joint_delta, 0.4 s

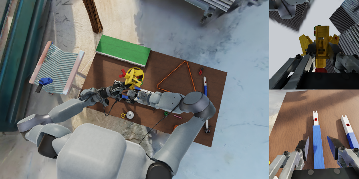R joints -160 -71 64 87 71 21 -7, 361 79 197, 0 77 -63, 100 0 0, 41. L joints 66 -45 8 -101 100 21 -50, 381 25 505, 44 -76 47, 84 16 -52, 22. Camera 115 -83 1541, 23 7 -97, 30 -95 0

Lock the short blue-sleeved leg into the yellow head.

R499482489492511503508499 L500500500500501500500478
